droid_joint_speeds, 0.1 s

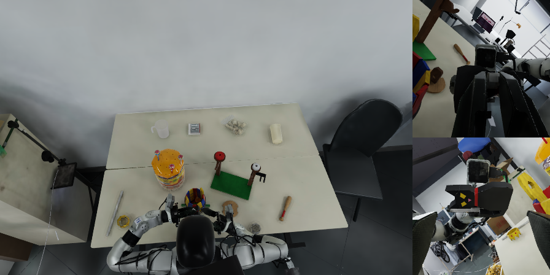R joints -22 -60 67 -24 92 -34 51, 171 -22 166, 29 84 46, 78 7 -62, 81. L joints -16 70 -6 -36 -102 31 -32, 188 23 196, 15 -99 5, -78 -8 62, 10. Camera -106 -13 1159, 57 -3 -82, -5 -100 0

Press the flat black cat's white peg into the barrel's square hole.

[-0.16, 0.08, 0.01, -0.20, -0.12, 0.07, -0.44, 0.00, 0.00, 0.00, 0.00, 0.00, 0.00, 0.00, 0.00, 1.00]
